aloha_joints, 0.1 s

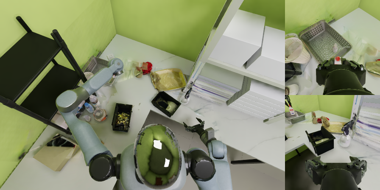R joints -119 70 69 135 26 -29 -30, 293 -326 113, 77 23 -60, 28 -96 -2, 103. L joints 146 56 -109 -74 -149 18 -68, 702 237 176, 46 20 -87, 40 -92 0, 24. Camera -11 46 1205, 43 -3 -90, -5 -100 1
[2.549, 0.979, -1.907, -1.284, -2.602, 0.318, -1.188, 0.23, -2.069, 1.225, 1.201, 2.358, 0.457, -0.501, -0.520, 1.00]

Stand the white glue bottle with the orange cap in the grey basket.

[2.562, 0.989, -1.906, -1.201, -2.601, 0.326, -1.176, 0.00, -2.069, 1.225, 1.201, 2.358, 0.457, -0.501, -0.520, 1.00]
